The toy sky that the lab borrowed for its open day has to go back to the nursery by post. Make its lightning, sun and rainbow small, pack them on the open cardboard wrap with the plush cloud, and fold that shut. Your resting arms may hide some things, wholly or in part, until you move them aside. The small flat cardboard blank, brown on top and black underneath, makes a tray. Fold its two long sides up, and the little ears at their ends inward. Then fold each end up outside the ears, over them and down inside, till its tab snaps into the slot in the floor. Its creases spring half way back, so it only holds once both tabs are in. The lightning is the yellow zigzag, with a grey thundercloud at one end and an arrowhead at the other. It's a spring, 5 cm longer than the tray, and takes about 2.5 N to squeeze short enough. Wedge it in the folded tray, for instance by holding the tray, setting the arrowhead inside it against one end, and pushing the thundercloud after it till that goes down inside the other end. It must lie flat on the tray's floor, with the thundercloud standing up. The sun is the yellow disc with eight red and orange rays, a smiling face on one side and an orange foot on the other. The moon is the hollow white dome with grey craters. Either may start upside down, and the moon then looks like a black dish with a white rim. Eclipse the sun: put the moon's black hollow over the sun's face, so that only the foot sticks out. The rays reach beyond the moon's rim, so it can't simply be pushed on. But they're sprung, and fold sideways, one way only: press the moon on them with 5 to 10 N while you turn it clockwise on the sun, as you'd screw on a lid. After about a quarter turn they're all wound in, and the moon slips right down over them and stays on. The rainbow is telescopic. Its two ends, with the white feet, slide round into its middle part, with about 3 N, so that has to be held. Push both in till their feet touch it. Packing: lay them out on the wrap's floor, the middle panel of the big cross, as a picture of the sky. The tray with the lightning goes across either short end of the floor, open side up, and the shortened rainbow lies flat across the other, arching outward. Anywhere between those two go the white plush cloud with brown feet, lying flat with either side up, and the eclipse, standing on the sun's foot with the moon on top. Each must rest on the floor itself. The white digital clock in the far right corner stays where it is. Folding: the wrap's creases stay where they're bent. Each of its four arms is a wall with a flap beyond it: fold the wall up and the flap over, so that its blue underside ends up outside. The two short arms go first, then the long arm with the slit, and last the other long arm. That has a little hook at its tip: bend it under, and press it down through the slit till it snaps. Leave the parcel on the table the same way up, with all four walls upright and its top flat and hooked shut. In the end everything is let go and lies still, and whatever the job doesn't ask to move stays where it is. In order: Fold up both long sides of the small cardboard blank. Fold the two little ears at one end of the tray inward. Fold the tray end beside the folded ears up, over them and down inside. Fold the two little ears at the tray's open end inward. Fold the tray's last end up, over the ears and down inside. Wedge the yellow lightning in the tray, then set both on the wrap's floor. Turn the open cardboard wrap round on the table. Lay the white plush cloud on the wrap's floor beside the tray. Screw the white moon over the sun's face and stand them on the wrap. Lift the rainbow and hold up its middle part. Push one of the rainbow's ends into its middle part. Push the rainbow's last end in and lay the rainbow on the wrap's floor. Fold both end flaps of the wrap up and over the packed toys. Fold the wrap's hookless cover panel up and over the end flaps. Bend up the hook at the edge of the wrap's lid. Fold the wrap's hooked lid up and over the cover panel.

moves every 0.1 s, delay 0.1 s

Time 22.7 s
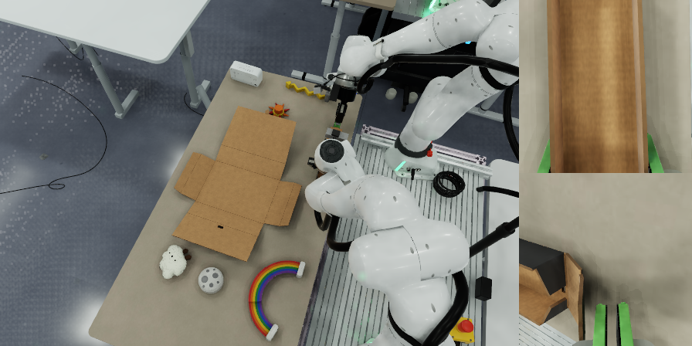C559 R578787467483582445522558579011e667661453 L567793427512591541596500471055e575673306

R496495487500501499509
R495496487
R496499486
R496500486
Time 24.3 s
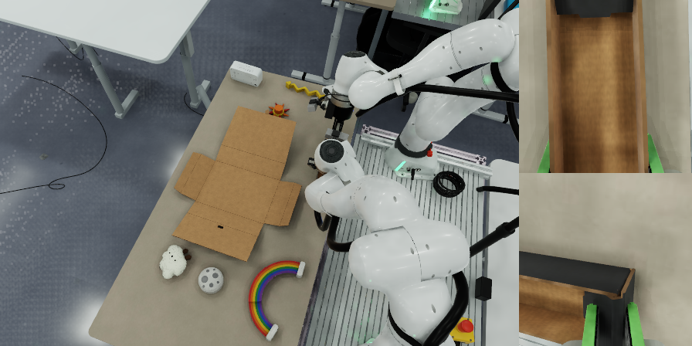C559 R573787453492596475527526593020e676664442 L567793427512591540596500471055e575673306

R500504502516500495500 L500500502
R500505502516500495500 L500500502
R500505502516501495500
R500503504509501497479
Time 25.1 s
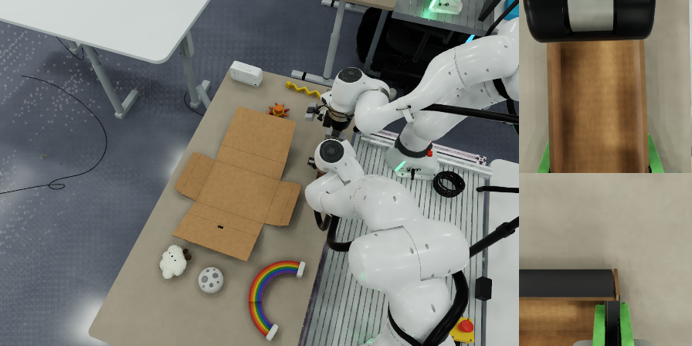C559 R574788454500600500529500596009e675666435 L567793427512591541596500471055e575673306

R499501500500500500490
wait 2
L500498501500500500517
L500496501500500500517
L500496500500500500516
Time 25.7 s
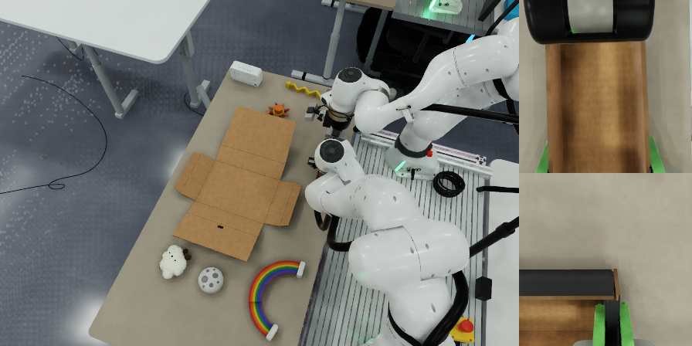C559 R574788454499600500529500596009e675666435 L567792428512590541596501471065e575673306

L499500497499500500507
L496499485497500501500
L493496476495500502500
L491493469493500502500
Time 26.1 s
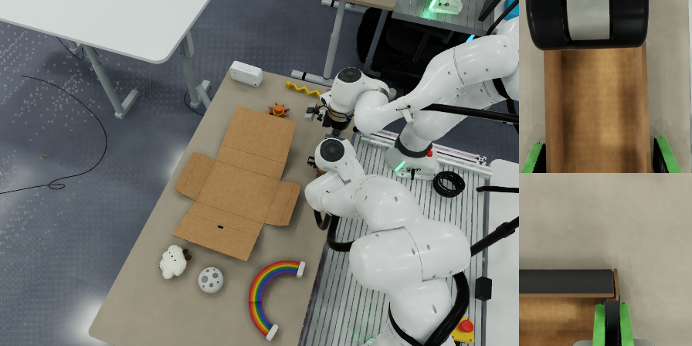C559 R574788454500600500529500596009e675666435 L565791424511592539596501471072e576672304

L492492470493500502500
L492495472494500501500
L492495471494500502500
L495497481496500501500
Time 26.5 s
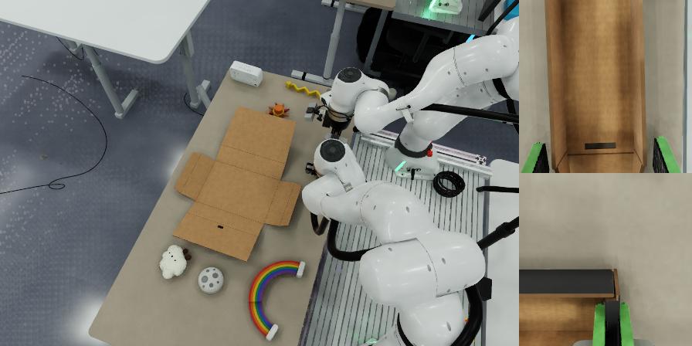C559 R574788454500600500529500596009e675666435 L562789413509595531596501471072e578668298

L498499492
L500502498499500500460
L500502498499500500460
L499500498500500500460
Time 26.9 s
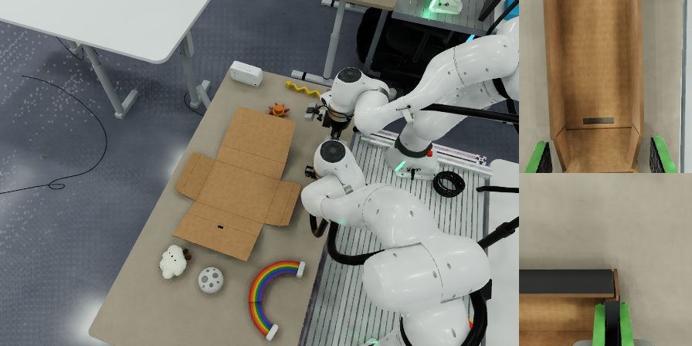C559 R574788454500600500529500596009e675665435 L562788412508595530596501471059e579667296

L499501498500500500460
L500501497500500500460
L501501499500500500470
L500501498499500500480
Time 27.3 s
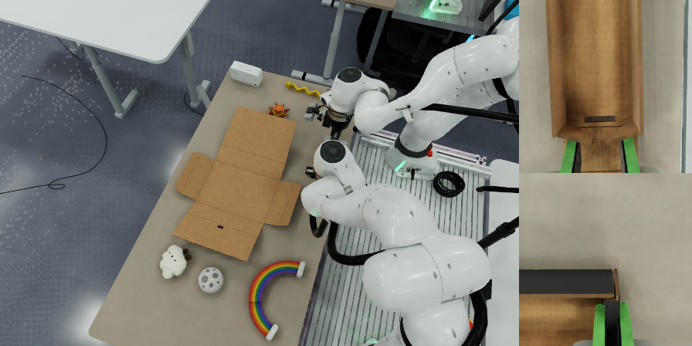C559 R574788454500600500529500596009e675665435 L562788412508595531596501471021e579667296

L500501498499500500489
L499501498
L499501498
L499489496
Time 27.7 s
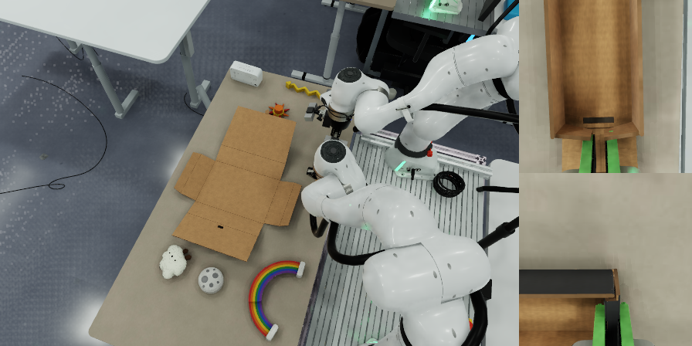C559 R574788454500600500529500596009e675665435 L562788412508595530596501471010e580666295

L498478494
L498475491499498498500
L498483489499495497500
L498495491500489494500
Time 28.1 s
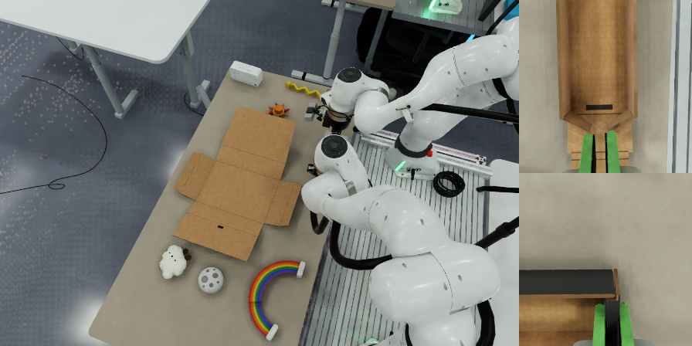C559 R574788454500600500529500596009e675665435 L561779410509595530597499475010e581665291

L498499491500485492500
L498500490500484491500
L498500490500484491500
L498500490501484492500
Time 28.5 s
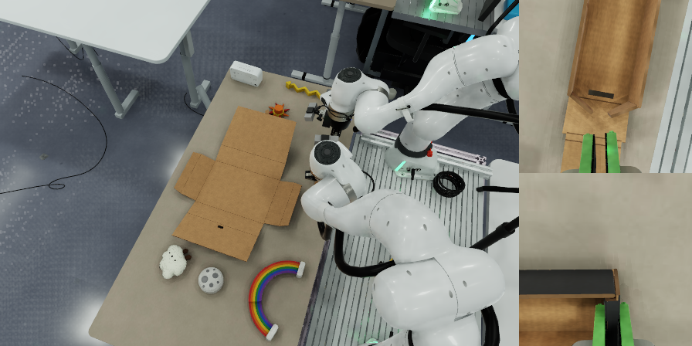C559 R574788454500600500529500596009e675665435 L560779407514593533599486499010e582664288

L498500490501484492500
L498500490500484491500
L499500491500485491500
L498500490500485492500
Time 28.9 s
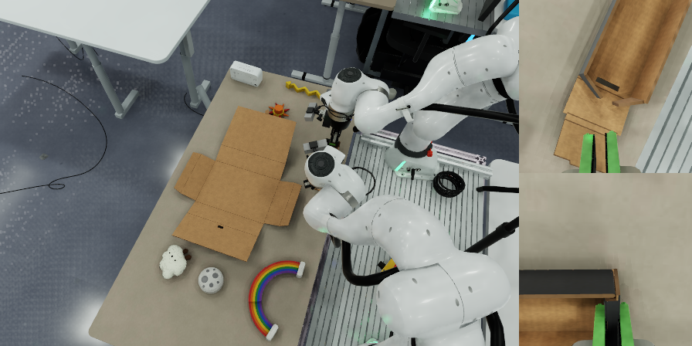C559 R574788454500600500529500596009e675665435 L559779404517591538594474522010e583663285

L499500489500484492500
L498500490500484491500
L498500490500484491500
L498501490500484492500
